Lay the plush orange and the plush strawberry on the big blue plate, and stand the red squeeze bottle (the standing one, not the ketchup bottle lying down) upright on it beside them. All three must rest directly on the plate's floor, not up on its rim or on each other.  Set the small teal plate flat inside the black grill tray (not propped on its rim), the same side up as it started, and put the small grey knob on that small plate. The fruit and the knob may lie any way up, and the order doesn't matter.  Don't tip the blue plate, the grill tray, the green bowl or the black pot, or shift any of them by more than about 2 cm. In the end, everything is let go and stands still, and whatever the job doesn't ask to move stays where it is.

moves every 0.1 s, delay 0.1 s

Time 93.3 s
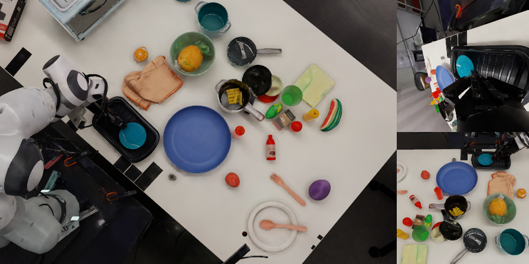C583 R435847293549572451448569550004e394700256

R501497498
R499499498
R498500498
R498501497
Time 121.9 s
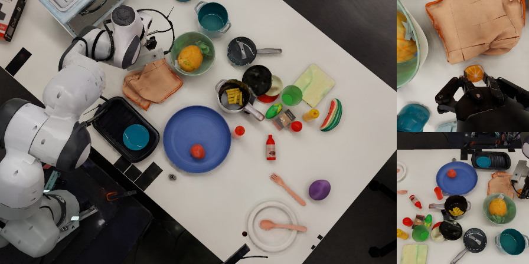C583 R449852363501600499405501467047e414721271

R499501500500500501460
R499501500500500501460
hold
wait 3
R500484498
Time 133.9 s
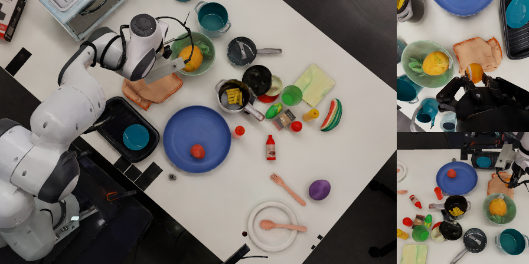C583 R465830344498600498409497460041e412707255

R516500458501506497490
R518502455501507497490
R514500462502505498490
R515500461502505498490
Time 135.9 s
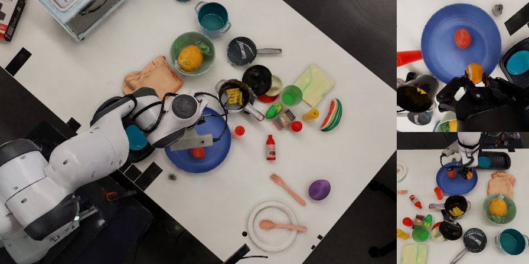C583 R491841292498600498401498489040e416703241

R506513488501503498490
R504512493501502498490
R503512496501501497490
R502512497501501497490
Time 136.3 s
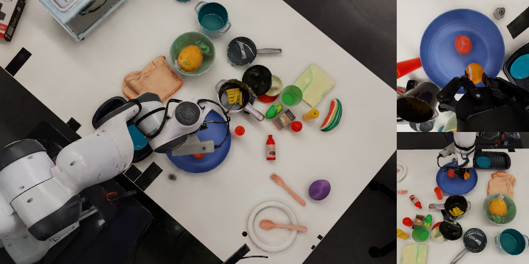C583 R493845289498600498400498492040e419704241

R502511496501501497490
R502511495501501498490
R503510495501502498490
R503507495501502497490
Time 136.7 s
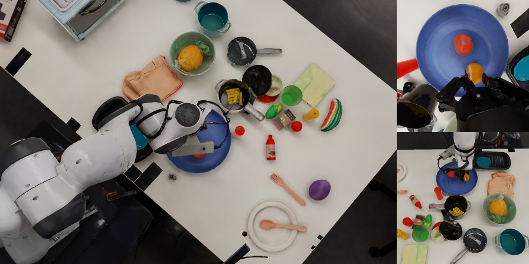C583 R493848289498600499400497492040e420706242

R503504496501501497490
R503502497
R502500497
R502500497
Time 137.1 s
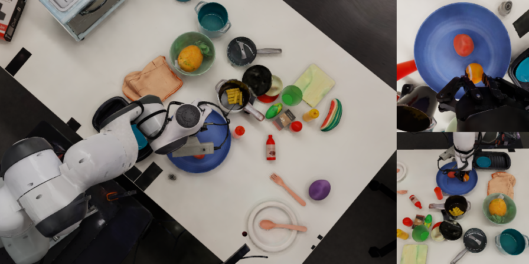C583 R493850289498600499400498492040e421706242

R502500497
R501500497
R500500497
R499499498
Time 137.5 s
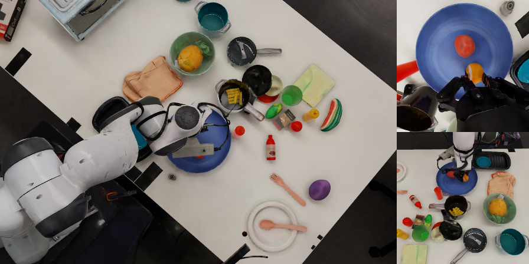C583 R494850288499600500400499493040e421706242

R498498500
R498497500
R498497500
R499497500
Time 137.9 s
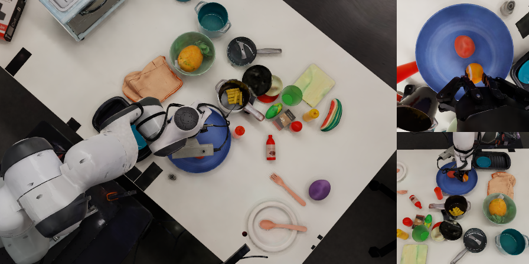C583 R494850288500600500400500493040e421706242

R499497500
R499498499
hold
hold
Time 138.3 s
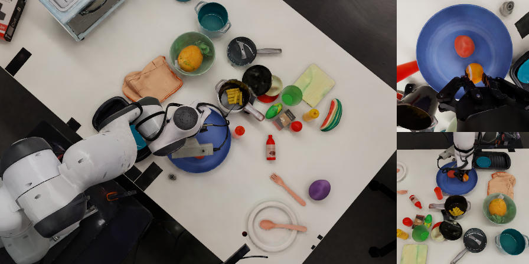C583 R494850288500600500400500493040e421706242

hold
hold
hold
R500500500500500500530
R500499500500500500530
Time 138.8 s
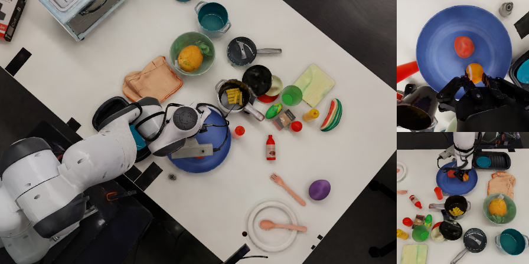C583 R493850288500600500400500493040e420706242

R500499500500500500530
R500498500500500500523
R500484500500500500514
R500470499500500500506
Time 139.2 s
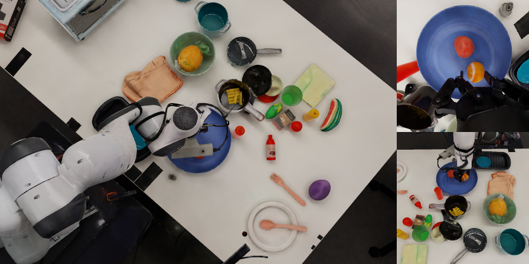C583 R494849288501600500400500493068e420705242

R495454486500504501500
R489444473500508501500
R484454460500510501500
R480468453500510501500
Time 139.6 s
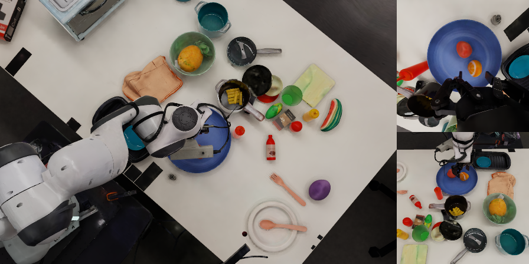C583 R494838285501600500400501496071e414701238

R477483450500510502500
R481493463500507502500
R483499464501506502500
R484501464501505501500
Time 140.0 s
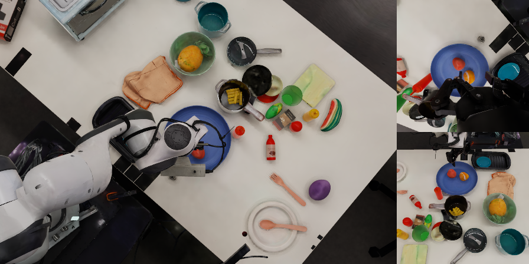C583 R489832273501600499400501504071e405695232

R484503458501505500500
R489502467502503500500
R490502469502503499500
R491502472502503499500
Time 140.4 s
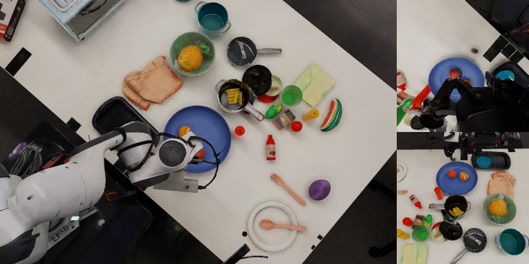C583 R484833260499600498401499511071e401693228

R492503473502503499500
R493502475
R496502479502501499500
R498503483501502499500
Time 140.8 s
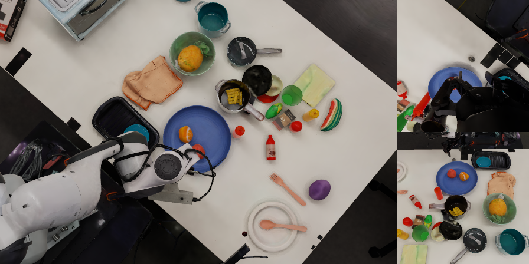C583 R481834253498600499401499514071e398692225

R499504487
R500505490501502499500
R501505491
R502505491501502498500
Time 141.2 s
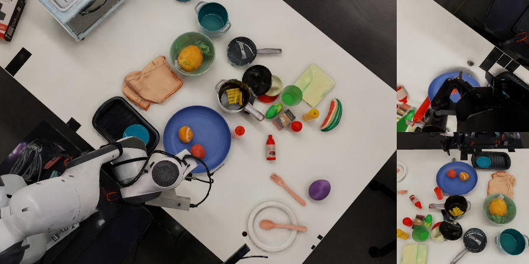C583 R479836249498600499401499517071e397692224

R502506491501502498500
R502505492
R503503494
R504502496
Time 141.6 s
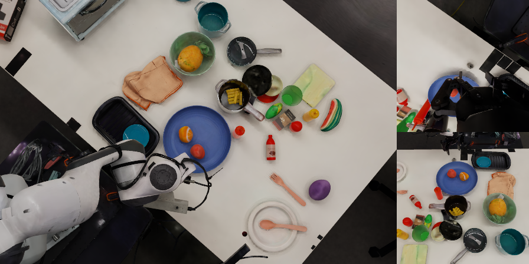C583 R478837247499600499402499518071e398692224

R505501498
R505500498
R505500498
R504501498
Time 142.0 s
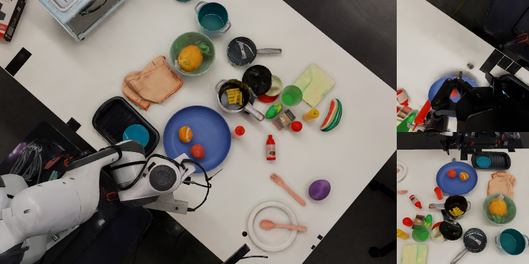C583 R479837247499600499402500518071e398692224

R503501499
R502501501
R501501502
R500501502
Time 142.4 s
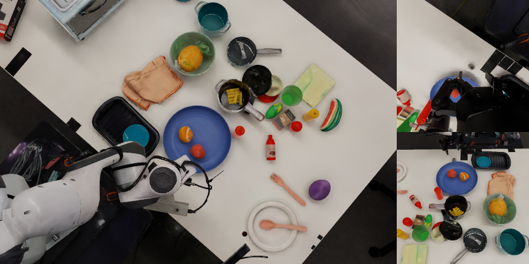C583 R480837246500600500402500519071e398692224

hold
hold
hold
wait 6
R501512501500501500482
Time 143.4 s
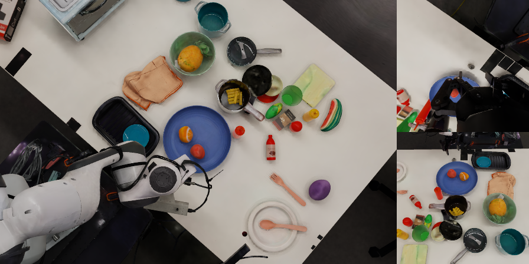C583 R479837246500600500402500518071e398692224

R500523502500501500482
R499523501500501501485
R498527501500500501494
R499525501
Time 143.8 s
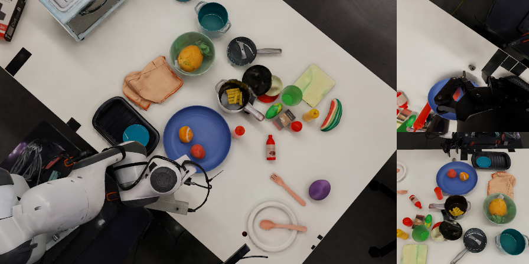C583 R479842246500600500402500519052e402693226

R500523502
R500521502
R501515502
R501512501
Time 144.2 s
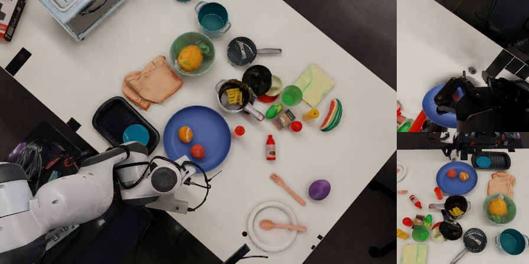C583 R479849246500600500402500519052e408696228

R502510501
R503509502
R503510502
R503510502
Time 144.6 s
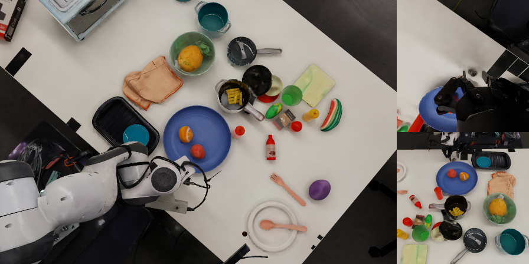C583 R478852246500600500402500519052e411697229

R503509502
R503506501
R504503501
R504501501
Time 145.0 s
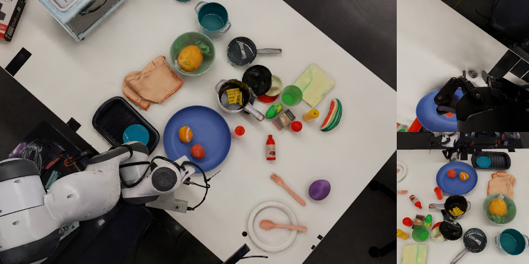C583 R478855247500600500402500519052e413698230

R504500501
R503500501
R503500501
R502500501
hold
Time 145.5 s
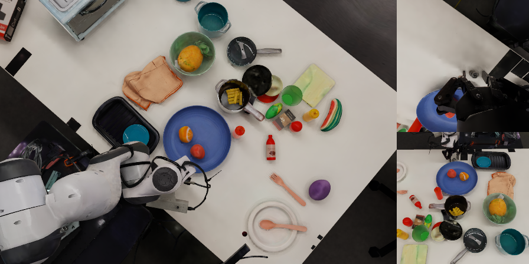C583 R479855247500600500402500519052e413699230

hold
hold
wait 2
R500500500500500500460
R500500500500500500460
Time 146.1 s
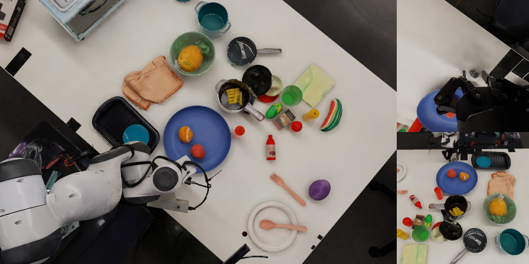C583 R479855247500600500402500519051e413699230

R500500500500500500460
R500500500500500500460
R500500500500500500469
R499500500500500500472
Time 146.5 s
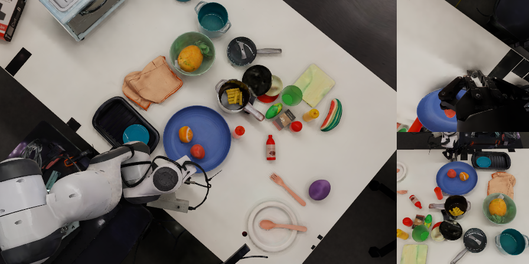C583 R479855247500600500402500519029e413698230

R499500500500500500472
R499500500500500500472
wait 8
R498484501
R497468502500501500490
R484455516500509500490
R471445528500516500490
R461453536499517500490
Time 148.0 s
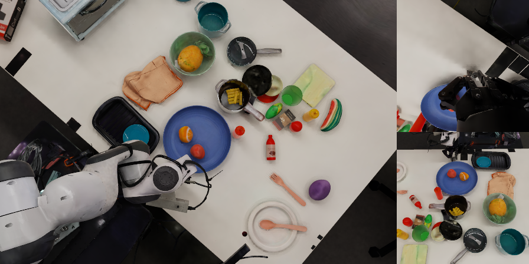C583 R479850249500600501403499523029e409696229

R454464537499515500490
R453475533499513500490
R464484521498509500490
R466488520498509500490
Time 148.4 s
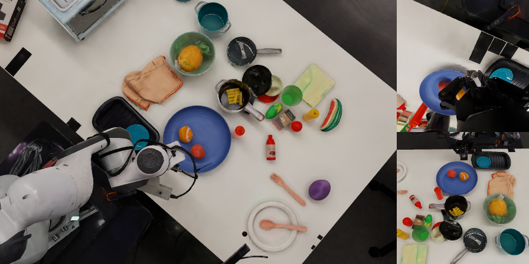C583 R469840261499600502407499537029e396692227

R466490522498510500490
R463490527498511500490
R468491521498509499490
R468494522498510499490
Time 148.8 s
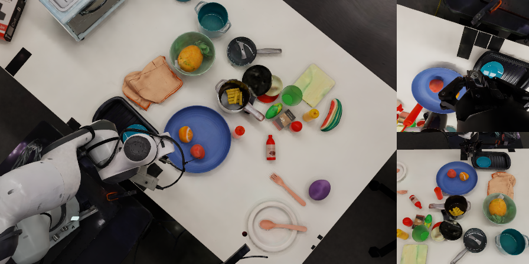C583 R460839270499600501411499545029e391691227

R467497523499512499490
R464500527499513499490
R471499521499510499490
R476508518500511499490
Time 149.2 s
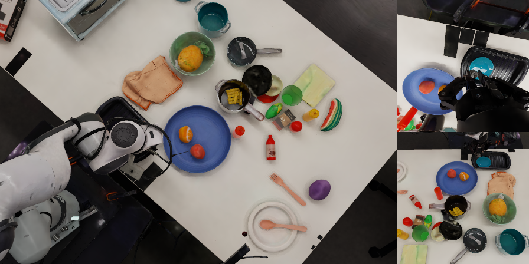C583 R451839278499600500415499553029e389691228

R481515514500512498490
R483520513500512499490
R484523512500510499490
R489519510499507499490
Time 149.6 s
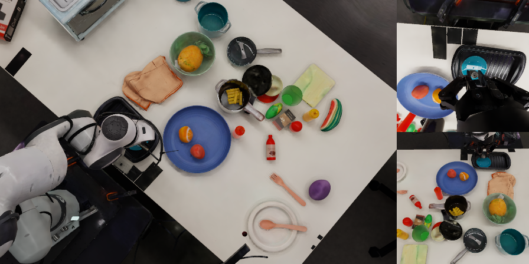C583 R446843282499600501421499561029e389691230

R493517506499505499490
R497515504499503499490
R498513503
R499513503
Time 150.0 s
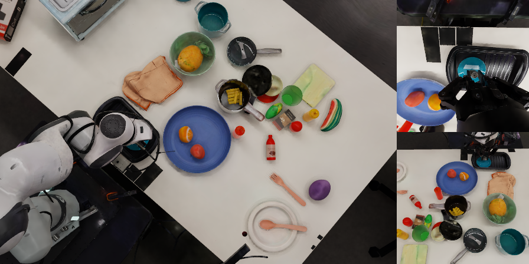C583 R444848284499600501424499565029e394692234

R500512502
R500512502
R501511502
R502509502
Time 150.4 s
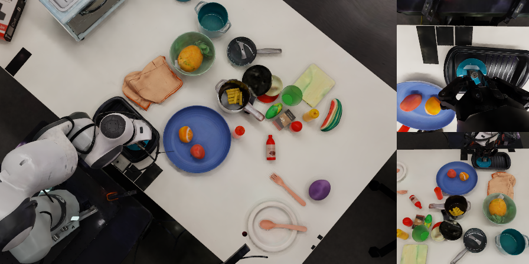C583 R443851284499600501424499565029e397694236

R502506502
R503503502
R503501503
R503501503
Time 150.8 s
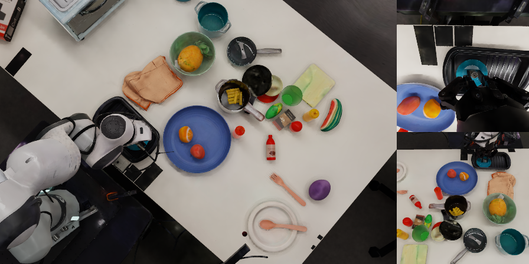C583 R443852284499600501424499565029e398694237

R503501503
R502501502
R501501502
hold
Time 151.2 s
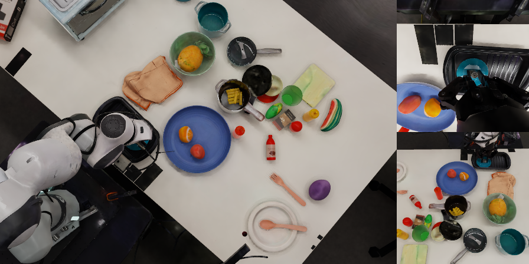C583 R444852284500600500424500565029e399694237

hold
hold
hold
hold
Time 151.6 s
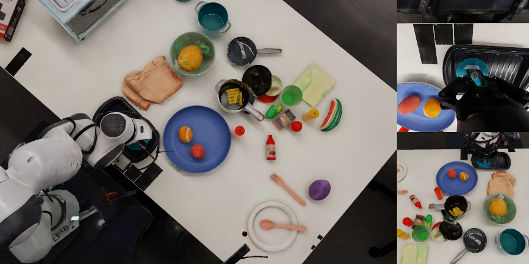C583 R444853284500600500425500566029e399695237

R500499500500500500514
R500499500500500500513
R500498500500500500513
R499498499500500500506
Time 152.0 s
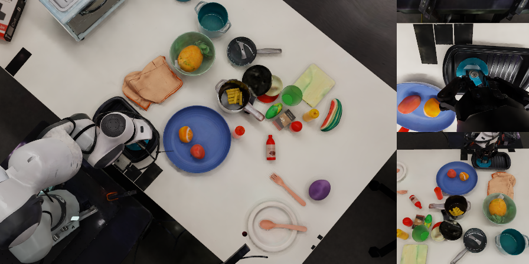C583 R444853284500600500425500566038e399694237

R502483499
R504468499
R522454499
R538444499
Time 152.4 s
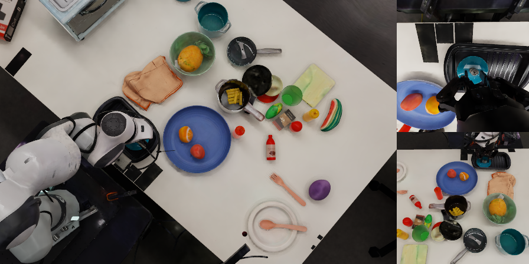C583 R445850285500600500425500566041e397694236

R546451498
R548462496
R545474496
R532485497500499503500
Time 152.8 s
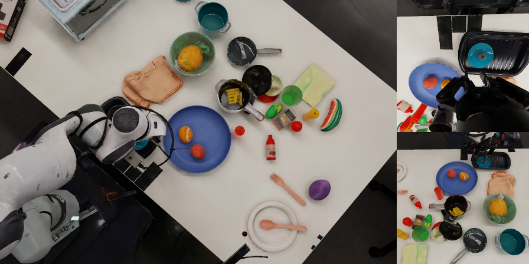C583 R459836286503600500425502567041e393692231

R532490498500498503500
R535492500500498504500
R541492500500498504500
R535494501500498504500
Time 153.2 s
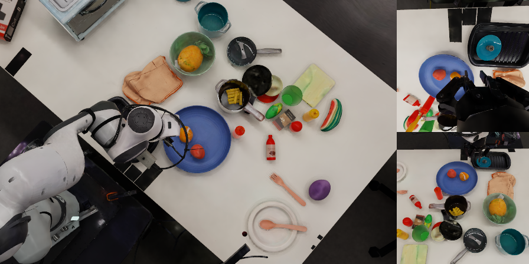C583 R470832285503600500425502567041e395692231

R536494501500498504500
R538493502500498503500
R542491503500498503500
R534493502500498503500
